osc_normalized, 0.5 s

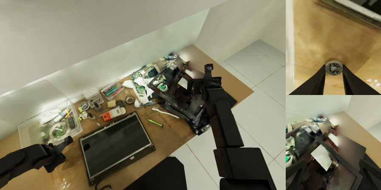R 603 -260 177, 84 -7 -53, 0 -99 12, 99. L 261 414 20, 2 0 -100, -67 -74 -1, 30. Base. Camera 217 26 694, 50 0 -86, 0 -100 0

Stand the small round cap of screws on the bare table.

[0.000, 0.000, 0.000, 0.000, 0.000, 0.000, -0.99, -0.003, 0.015, -0.003, -0.001, 0.006, -0.001, 0.52, 0.000, 0.000, 0.000]
